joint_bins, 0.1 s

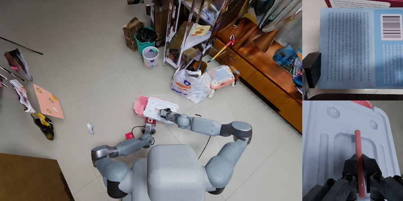R joints -2 45 -71 102 35 -25 9, 511 -16 253, 57 49 -67, 82 -29 49, 8. L joints 38 -57 50 -88 -82 9 -51, 402 89 42, 50 -5 -87, -9 -100 1, 85. Camera 32 57 1492, 42 0 -91, -2 -100 -1

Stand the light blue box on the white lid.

131 143 128 110 127 134 119 0 128 128 128 128 128 128 128 194
